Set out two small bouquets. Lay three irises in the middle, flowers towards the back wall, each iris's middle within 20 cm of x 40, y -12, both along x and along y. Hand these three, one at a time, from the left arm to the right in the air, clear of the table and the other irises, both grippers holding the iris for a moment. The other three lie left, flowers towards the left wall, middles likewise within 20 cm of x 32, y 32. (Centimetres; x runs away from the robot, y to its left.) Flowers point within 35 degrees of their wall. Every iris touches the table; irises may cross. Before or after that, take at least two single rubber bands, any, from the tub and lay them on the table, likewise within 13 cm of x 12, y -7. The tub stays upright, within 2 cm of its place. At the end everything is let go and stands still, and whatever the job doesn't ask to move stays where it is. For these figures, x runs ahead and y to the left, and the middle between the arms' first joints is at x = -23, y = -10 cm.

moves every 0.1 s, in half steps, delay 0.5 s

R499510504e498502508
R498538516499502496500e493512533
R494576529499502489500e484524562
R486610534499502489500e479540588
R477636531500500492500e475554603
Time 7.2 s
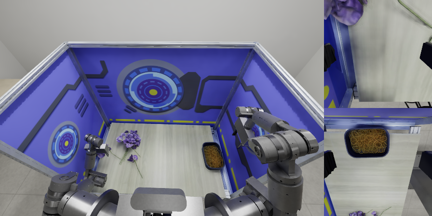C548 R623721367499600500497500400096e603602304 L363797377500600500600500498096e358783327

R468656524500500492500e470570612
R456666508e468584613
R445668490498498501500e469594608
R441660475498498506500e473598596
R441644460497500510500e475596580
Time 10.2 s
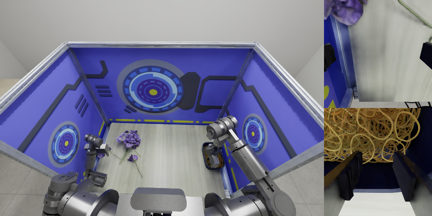C548 R598814367499600500503500400035e586658360 L363797377500600500600500498096e358783327

R501520498
R500512500
hold
R500500500500500500466
R500500500500500500466
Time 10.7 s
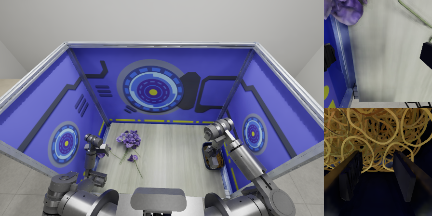C548 R598821367499600500503500400035e584664362 L363797377500600500600500498096e358783327

R500498500500500500490
R500496500
hold
hold
R498454499
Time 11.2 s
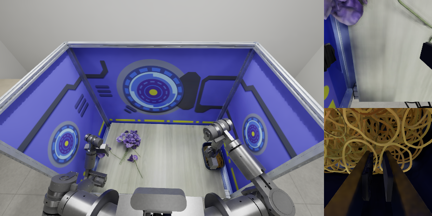C548 R598823367499600500503500400001e584665362 L363797377500600500600500498096e358783327

R498410499
R488402507502516501500
R479404507502532501500
R477404506500534500500
R476404505500534500500
R476404505502534501500
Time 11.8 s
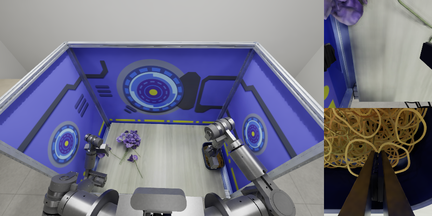C548 R598813367500600499503499400001e585657358 L363797377500600500600500498096e358783327

R476406505502534501500
R486448504502520501500e487462457
R496488505e489494488
hold
hold
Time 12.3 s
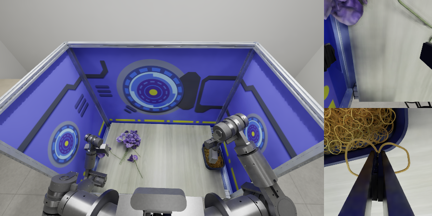C548 R592786367500600499470499405001e586635345 L363797377500600500600500498096e358783327

hold
R499502498e498502501
R490510491496496499500e496508505
R476518481490494499500e496514513
R467526470487494501500e497520518
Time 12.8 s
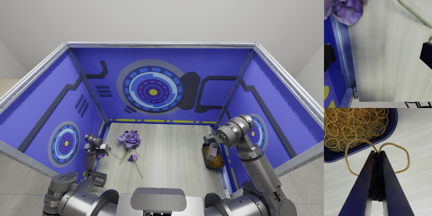C548 R590780368499600500461500408001e584628338 L363797377500600500600500498096e358783327

R460532464485494500500e497528524
R454538456482492499500e496534528
R448542450480490498500e495542532
R445542447480488498500e495546534
R441542446482488497500e495550534
R438544447483490495500e492558535
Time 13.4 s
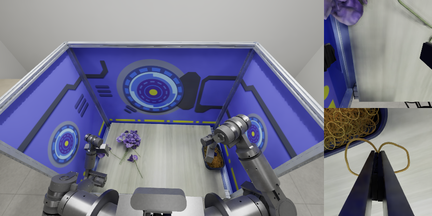C548 R584785361500600491466491406000e583633342 L363797377500600500600500498096e358783327

R435542450485490496500e492562535
R434542454488490497500e495566534
R430542459493492496500e493570531
R428540469495494496500e492574529
R424536476499496498500e495576526
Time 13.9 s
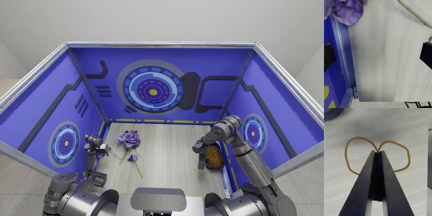C548 R569796347506596473476475406000e582646351 L363797377500600500600500498096e358783327

R419534485505500497500e495578524
R417532493508504500500e495578519
R416530501510508503500e496576515
R419526508512512501500e495576511
R421524515514516502500e496574507
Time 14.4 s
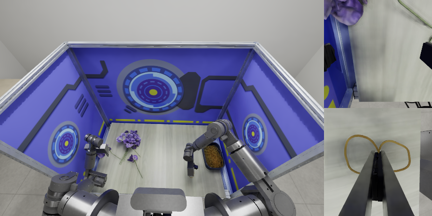C548 R549807339512594469482471406000e580665359 L363797377500600500600500498096e358783327

R423520522515520504500e496570505
R430514526515522504500e499566502
R437512530515524504500e500562500
R445510532515524506500e499556498
R454508530513524506500e499548498
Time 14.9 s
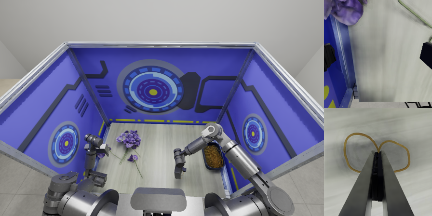C548 R527815341510597479474482405000e579686363 L363797377500600500600500498096e358783327

R465506529512524503500e499544496
R471506527510520503500e499538496
R479504521506516502500e499530496
R487502515504512501500e501520498
R491502508504508501500e501510498
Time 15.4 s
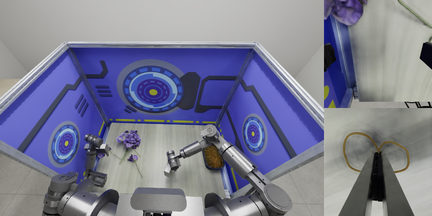C548 R510818350502600494453495412000e578701363 L363797377500600500600500498096e358783327

Re500504500
hold
hold
hold
hold
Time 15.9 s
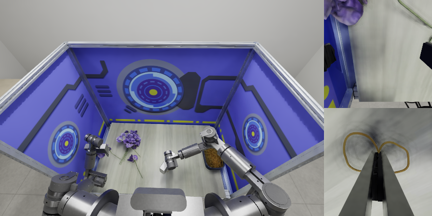C548 R505819356500600500441500419000e578709362 L363797377500600500600500498096e358783327

L504500501e502500501
L514502502500496500500e506500500
L529506502500492500500e511502499
L544508500499492502500e515502498
L556510499499490502500e519502499
L567514498500486500500e523502498
L576514495500484500500e528504498
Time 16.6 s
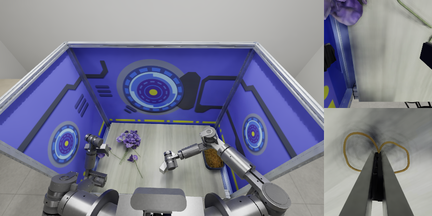C548 R505819356500600500441500419000e578709362 L364798377500600500600500500096e359783327

L584514491499482502500e532502497
L591516487499482502500e536502498
L597516482500482500500e537502496
L598516476500480500500e537502494
L598516470500480500500e537502494
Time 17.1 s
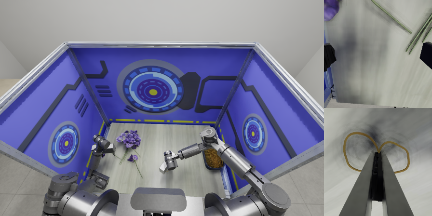C548 R505819356500600500441500419000e578709362 L381801377499600500599501512096e364783326

L598514463500480500500e538500492
L595514460500480500500e538500492
L591512459501482498500e536500491
L583510457501484498500e534500491
L575510457500484500500e531498492
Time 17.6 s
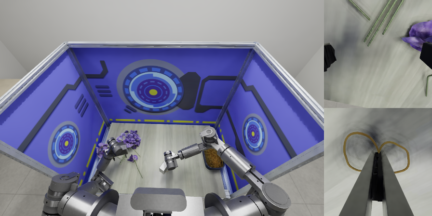C548 R505819356500600500441500419000e578709362 L407805371499600500595501532096e374784325

L565508460500486500500e529498494
L554506463500488500500e524498495
L542506468500490500500e520498495
L531504478500494500500e514500496
L518502487498496499500e509500498
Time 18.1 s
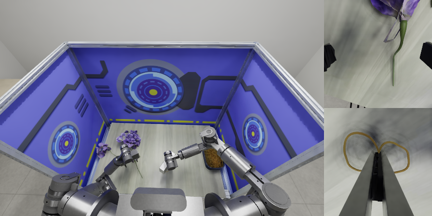C548 R505819356500600500441500419000e578709362 L431808360499600500587500549096e383784323

L505500495e502500499
hold
hold
hold
hold
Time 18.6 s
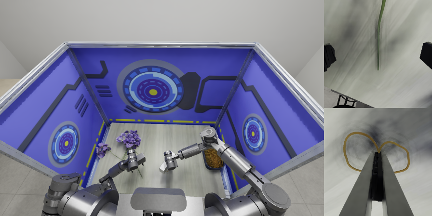C548 R505819356500600500441500419000e578709362 L442809353500600500583501556096e388783322

L500506500502500501460
L499514502502502501460
L499516502500502500460
L500514500500502500461
L498518499500502500481
Re508514500 L498522501500502500494
Re510516501 L498524499
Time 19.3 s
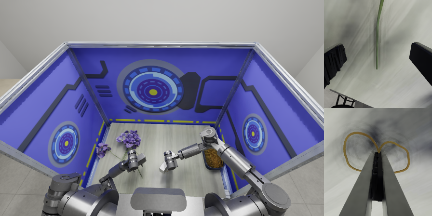C548 R505819356500600500441500419000e578710362 L442811353500600500583500555061e388784321

L498526499e495508482
L498526499e495508482
L501526498
L500528500
L498522499
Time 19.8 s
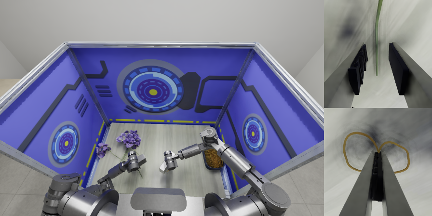C548 R505819356500600500441500419000e578711362 L442816353500600500584500554023e385785320

R500510500 L498516499
R500520500e505526497 L498516499
R502522501e505530495 L498508499
R501522498
R500512500498500501521 L500500500500502500478
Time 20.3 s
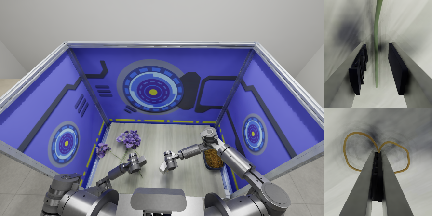C548 R505819356500600500441500419000e579712362 L442823354500600500584500554023e383786317

R500504500498498501521 L500500500500502500478
R499462504500500500507 L500478500
R496422505 L500454500504500501500
R481412522508514509519 L502448501506500502500e532494505
R471412535512526516519 L502448501e536492504
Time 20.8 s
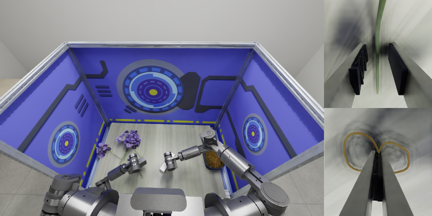C548 R505824356500600500441500419015e579715361 L442825354500600500584500554002e382786317

R470416539512526516500 L504446501504500501500
R467420543512526516500 L504446501505500504500
R467420543512528516500 L502448501
R483454524508516509500e506484502 L502472501e510490517
R483454522508514509500 L504470501504500501500
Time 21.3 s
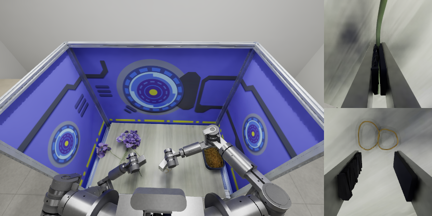C548 R502806360494600504434499425040e581706364 L441814353498600502584500554002e387785318

R485464516504512507500e502486501 L499476502e506490516
R496490505e500498500 L502494501e489494518
Re500502500 Le484494518
Re500500500 Le484494520
Re498500499 Le484492520
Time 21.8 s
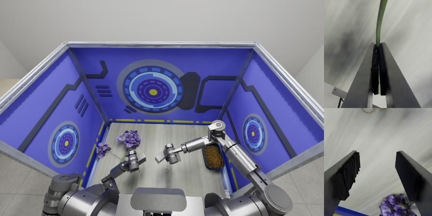C548 R495788369484597516420497441040e584697365 L441802353496600506584500554002e392782323

R484466518507512506500 L499476502
R485466516507512506500e498484499 L500476500e502488521
R497490503e502496501 L504494501e485488525
Re502500501 Le478490527
Re502500501 Le478488527
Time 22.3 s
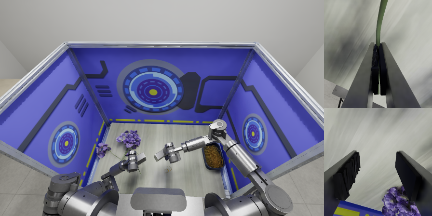C548 R494787370484597517419496441040e584696365 L442801353496600506584500554002e391780327

Re502500501 Le478488527
R485464516506512508500 L496478499503500503500
R485464516506512508500e500482500 L498478499e499484525
R496490505e500496500 L502494499e484484529
R500500500e500500500 Le477484529
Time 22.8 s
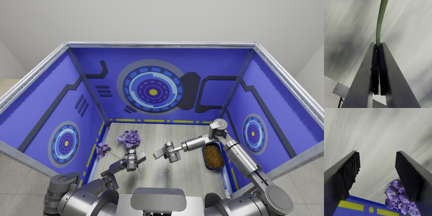C548 R492783372482596520416496446040e584694365 L442798354496600506584500554002e390777332

Re500500500 Le477484529
Re500500500 Le477482531
R484464518504512507500 L499478498
R484464518504512507500e497484497 L498478499e499480527
R497492503e498496499 L502496499e483480530
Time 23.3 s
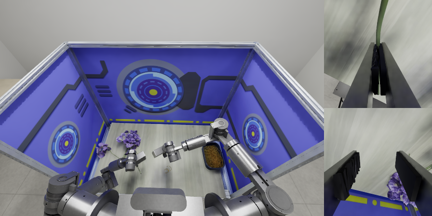C548 R491778374480595524414494450040e584692365 L442795354495600508584500554002e389774337

R487466517507512506500 L498478499504500501500
R486464519507514506500 L496478499
R495490503 L501494496
hold
hold
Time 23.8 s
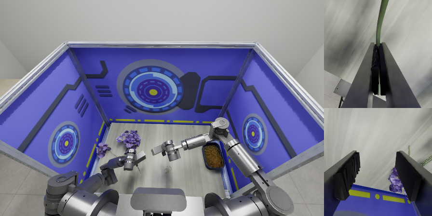C548 R489774376478594527411492454040e584689365 L442793354495600508584500554002e388771342

hold
hold
hold
hold
hold
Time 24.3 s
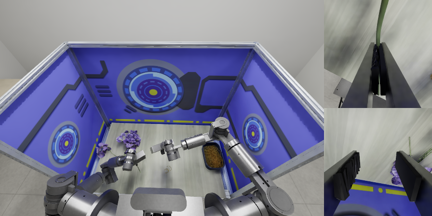C548 R487769378477592531409491459040e583688364 L442790354495599510584499554002e389769344

hold
hold
L508500509498502499500e503494505
L532496532497504497500e512482518
L560490561495506495500e522466531
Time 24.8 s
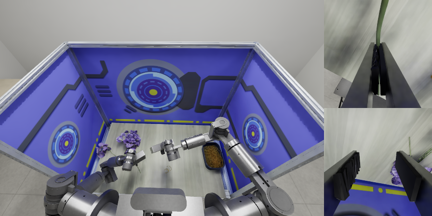C548 R487769378477592531409491459040e583688364 L442790353495599510584499554002e388768345

L578482585496510491500e530452540
L585474601498512487500e531442544
R490500493 L500500500500500500500
R484502491499494502500 L500500500
R497500497 L491500493
L497502497
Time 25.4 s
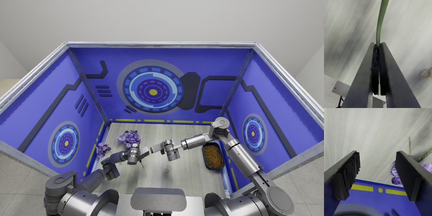C548 R488769379478592531408492461040e583688364 L450788363498600507586499550002e391764348

hold
hold
L501502511
L504504524501502496500
L502504528502504494500
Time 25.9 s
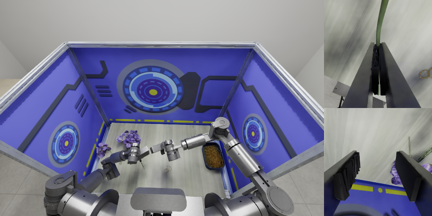C548 R487769378477592531409491459040e583688365 L449789362498600507586499550002e390764349

L501502527502504494500
L501502527
L501504527501502496500
L501504527502504494500e488504499
L499502525503502497500e493506496
L504502522501502496500
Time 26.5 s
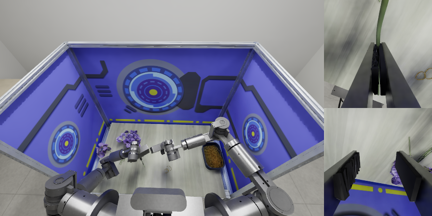C548 R487769378477592531409491459040e583688365 L450790367502600508587495548002e387763350

L510502524
L509502526501502496500
L510502524
L509502526501502498500
L511502526499502496500
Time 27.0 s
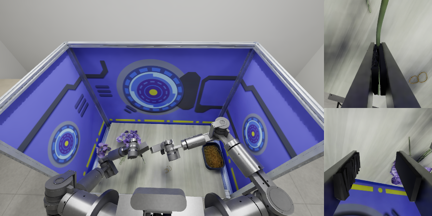C548 R487769378477592531409491459040e583688365 L451790374506599509588491546002e385763351

L510502524499502496500
L507502519
L510498517501502498500
L518496518
L520496518501502498500
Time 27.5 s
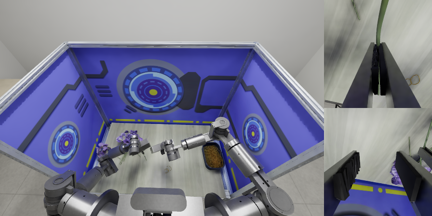C548 R487769378477592531409491459040e583688365 L454791381510599509588487545002e384761353

L520496518499504496500
L520496518
L517496520
L516498517501502498500
L520492510
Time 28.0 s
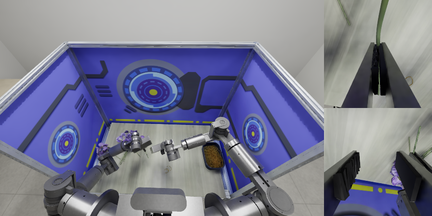C548 R487769378477592531409491459040e583688365 L457791386512599509589485543002e385758355

L522488504
L524486503
L524486503498502499500
L524486503
L524486503
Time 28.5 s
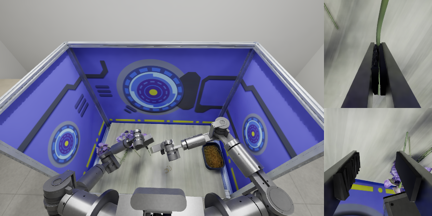C548 R487769378477592531409491459040e583688365 L463790390514599509589483542002e389755357

L522486502
L516490502
L546470499499502498500
L578448495
L551466496
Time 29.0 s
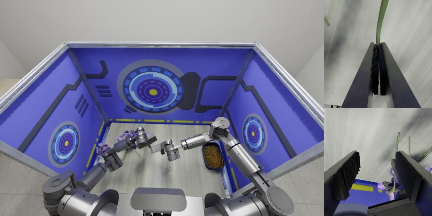C548 R487769378477592531409491459040e583688365 L469786391514599508590484541002e395751358

L511490499
hold
hold
hold
R495512505500498500500e499526502
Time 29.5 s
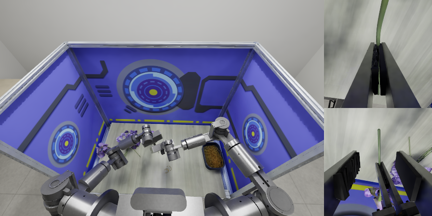C548 R487769378477592531409491459040e583689365 L481778391516599507590483541002e404745360

R486540513500494500500e496580501
R487564517500494500500e495614496
R496556513e498592493
R501526502e499540496
R501506498
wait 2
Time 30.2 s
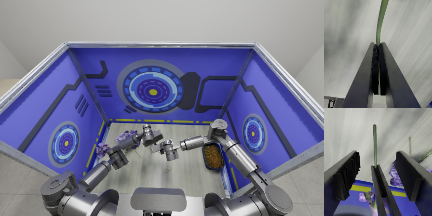C548 R485776381476592531411492456040e583698365 L481778391516599507590483541002e405744360

hold
R500500500501500498460
R500500500501500498460
R500500500500500500486
hold
hold
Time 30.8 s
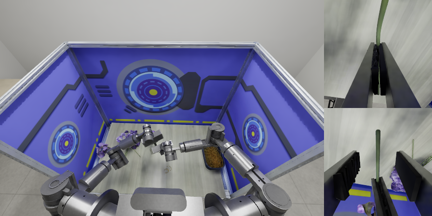C548 R485780382476592530411491456040e583708364 L481778391516599507590483541002e405744360

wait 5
L500500500500500500525
L500500500500500500525
L500500500500500500507
hold
hold
hold
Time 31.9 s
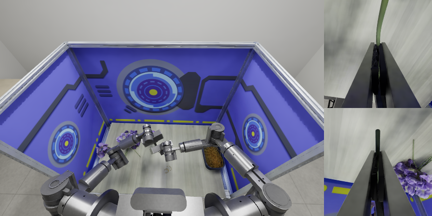C548 R485780382477592531410492456001e582708364 L481778391516599507590483540018e405744360

L488470497
L476440495
L459438499
L442442498
L466468501
L495494503
hold
